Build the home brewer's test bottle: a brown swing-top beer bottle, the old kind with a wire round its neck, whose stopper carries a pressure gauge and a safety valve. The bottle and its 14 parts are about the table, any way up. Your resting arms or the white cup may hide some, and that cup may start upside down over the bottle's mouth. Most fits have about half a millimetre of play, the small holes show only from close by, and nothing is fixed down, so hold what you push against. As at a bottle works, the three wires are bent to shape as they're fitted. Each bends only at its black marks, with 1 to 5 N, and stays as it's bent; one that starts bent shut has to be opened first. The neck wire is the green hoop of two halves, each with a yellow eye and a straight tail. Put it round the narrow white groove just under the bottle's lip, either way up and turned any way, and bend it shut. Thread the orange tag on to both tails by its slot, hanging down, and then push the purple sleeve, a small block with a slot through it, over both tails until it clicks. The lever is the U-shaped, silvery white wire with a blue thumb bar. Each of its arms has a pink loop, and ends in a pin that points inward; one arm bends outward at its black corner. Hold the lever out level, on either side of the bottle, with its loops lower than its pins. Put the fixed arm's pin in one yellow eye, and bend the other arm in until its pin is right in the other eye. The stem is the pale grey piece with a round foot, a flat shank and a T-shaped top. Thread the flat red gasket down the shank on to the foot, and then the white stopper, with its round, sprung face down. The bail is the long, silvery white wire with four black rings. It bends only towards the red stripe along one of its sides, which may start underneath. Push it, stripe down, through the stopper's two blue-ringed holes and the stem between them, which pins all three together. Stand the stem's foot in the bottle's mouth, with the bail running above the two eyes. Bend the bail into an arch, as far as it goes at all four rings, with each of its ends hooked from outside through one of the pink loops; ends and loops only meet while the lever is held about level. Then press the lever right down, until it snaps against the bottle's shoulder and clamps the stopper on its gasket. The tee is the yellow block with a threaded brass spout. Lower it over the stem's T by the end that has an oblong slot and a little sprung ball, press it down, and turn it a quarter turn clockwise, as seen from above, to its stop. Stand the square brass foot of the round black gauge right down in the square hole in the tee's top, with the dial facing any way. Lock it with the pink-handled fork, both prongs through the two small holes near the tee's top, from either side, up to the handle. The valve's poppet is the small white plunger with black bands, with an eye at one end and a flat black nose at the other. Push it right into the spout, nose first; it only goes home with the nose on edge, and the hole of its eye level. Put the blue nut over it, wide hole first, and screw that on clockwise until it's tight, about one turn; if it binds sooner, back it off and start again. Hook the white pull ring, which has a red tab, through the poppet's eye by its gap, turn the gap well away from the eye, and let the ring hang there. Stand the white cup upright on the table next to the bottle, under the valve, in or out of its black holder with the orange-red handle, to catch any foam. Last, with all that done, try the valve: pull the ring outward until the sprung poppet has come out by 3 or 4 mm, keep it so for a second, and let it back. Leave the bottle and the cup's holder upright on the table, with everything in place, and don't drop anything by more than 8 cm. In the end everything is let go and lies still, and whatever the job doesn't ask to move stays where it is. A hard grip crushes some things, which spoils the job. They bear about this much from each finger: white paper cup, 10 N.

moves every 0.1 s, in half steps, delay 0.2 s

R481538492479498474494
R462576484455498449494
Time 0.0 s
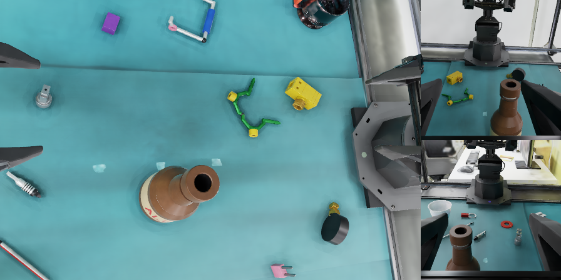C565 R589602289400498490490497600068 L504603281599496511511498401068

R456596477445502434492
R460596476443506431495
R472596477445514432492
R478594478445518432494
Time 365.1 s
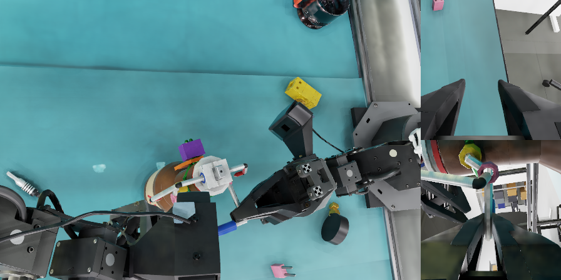C565 R564642263406500465505599484002 L547629239581553475494465407027

L482484571505458468495
L471502599516448478495
L456524614525444497494
L443536615527444509500
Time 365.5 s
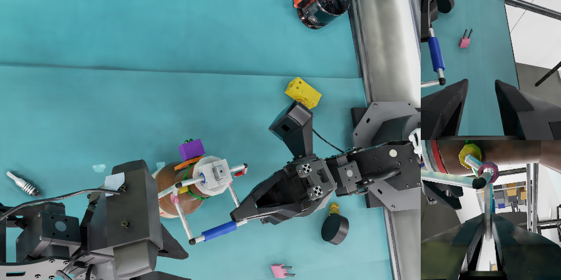C565 R564642263406500465505599484002 L545629250593536494507467406021

L459522566515466508500
L480502522504484500500
L496486498
L501482490
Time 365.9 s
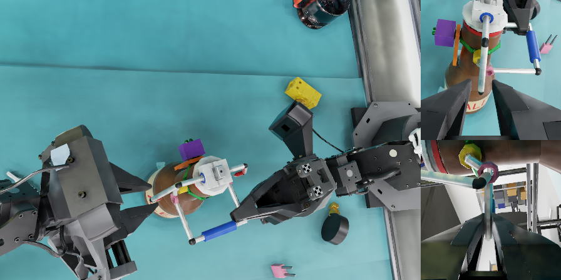C565 R564642263406500465505599484002 L537637269588539526536480409017

L501482488504504496500
L502482486504506496500
L503486490
L503490494
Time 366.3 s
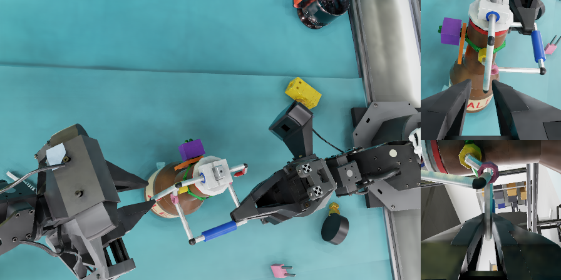C565 R564642263406500465505599484002 L537636268588539526536481408017

L502492496
L502494496
hold
hold
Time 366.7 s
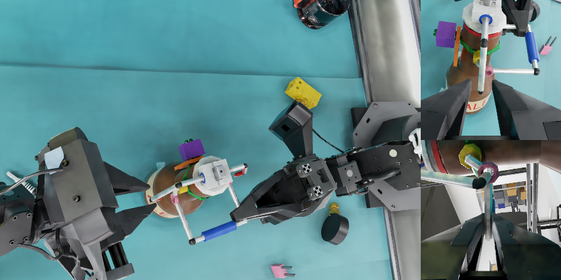C565 R564642263406500465505599484002 L537635267589538526534481408017

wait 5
L500504502502500500500
L502506502504502502500
L502506504508504505500
L502508504508504505500
L506510505506504505500
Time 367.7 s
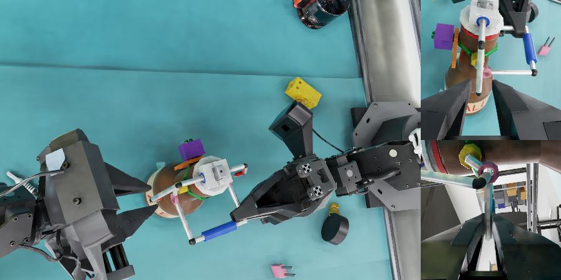C565 R564642263406500465505599484002 L537635267589538525533483407017

L511510509
L515512512
L515514512
L513514509
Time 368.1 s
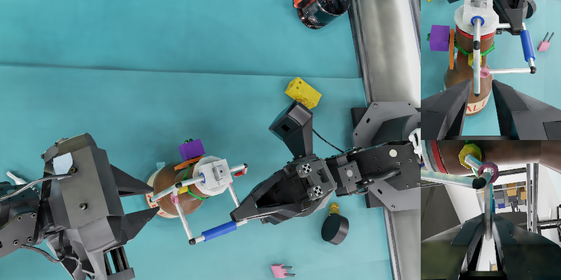C565 R564642263406500465505599484002 L539635267589538523530486406017

L513514509
L515514510
L513514509
L507512509
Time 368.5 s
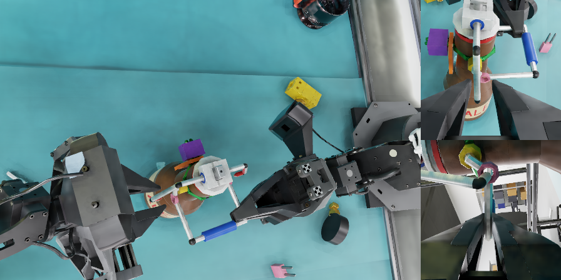C565 R564642263406500465505599484002 L540636267589538523530486406017

L503510506
L501508506
L501508506
L501508506
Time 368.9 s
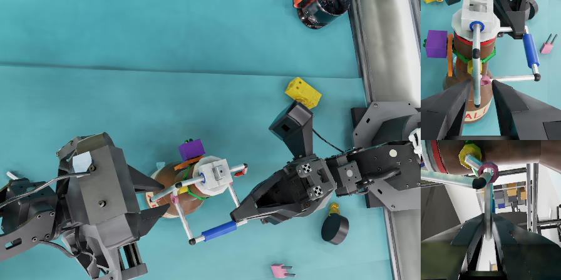C565 R564642263406500465505599484002 L542637268589538523530487406017

L501504506
L502504504
hold
hold
hold
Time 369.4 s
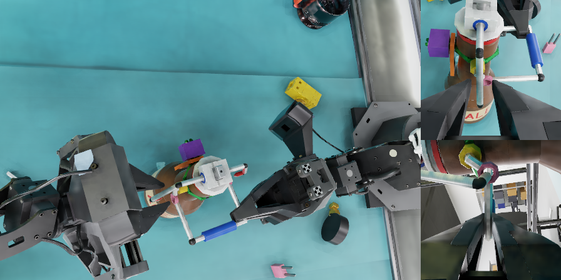C565 R564642263406500465505599484002 L542637268589539524531487406017

hold
L500500500500500500494
L500500500502500500494
L500500498502500500492
L500500498500500500493
L498500500500500500495
hold
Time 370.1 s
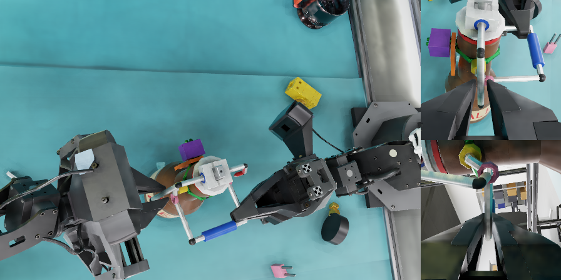C565 R564642263406500465505599484002 L542637269589539524532486406006

hold
hold
L498500500500500500504
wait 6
L500500500
L500498498500500498500
L502502496499496492500
L505500494495494487500
L504500496496494485500
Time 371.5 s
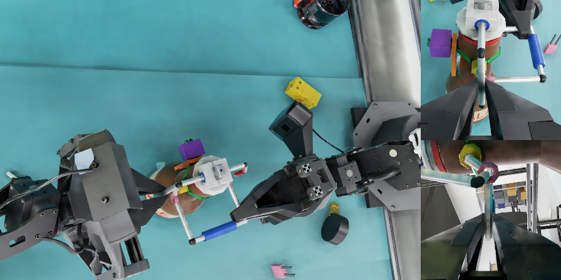C565 R564642263406500465505599484002 L542637269589538525532486406004

L504502496498494486500
L504504496500496486500
L504502500503498488500
L504504500505498490500
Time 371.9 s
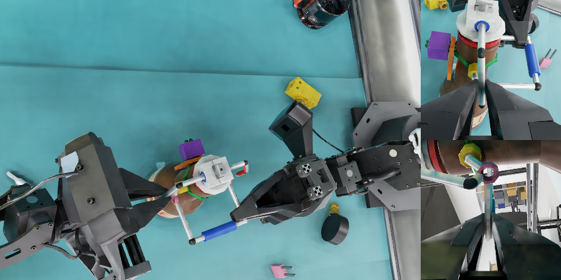C565 R564642263406500465505599484002 L543637268591531527535479408004

L504504500505498490500
L504504500505498490500
L502504500505498492500
L502504500
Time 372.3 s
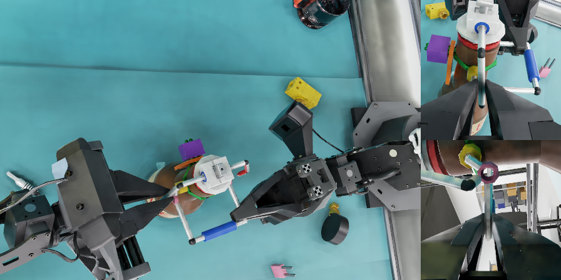C565 R564642263406500465505599484002 L543637268593524530535479409004

hold
L500504500
hold
hold
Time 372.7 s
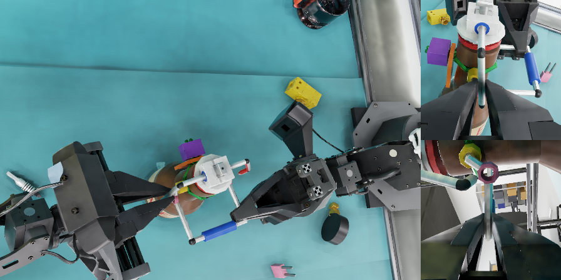C565 R564642263406500465505599484002 L543637268593522531535479409004

hold
hold
hold
L500504500
